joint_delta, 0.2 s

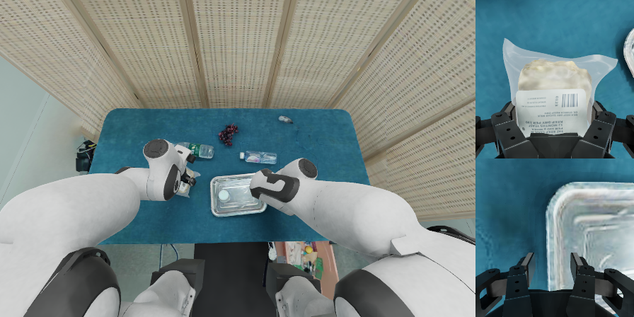R joints 10 14 7 -149 41 161 105, 403 -120 38, -3 24 -97, -13 96 25, 40. L joints -1 7 1 -150 0 157 -22, 431 254 77, -1 0 -100, -39 -92 0, 69. Camera 216 20 891, 38 0 -93, 4 -100 2

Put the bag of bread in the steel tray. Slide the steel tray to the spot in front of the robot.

R515420465476408451585501 L448455472487497473380499
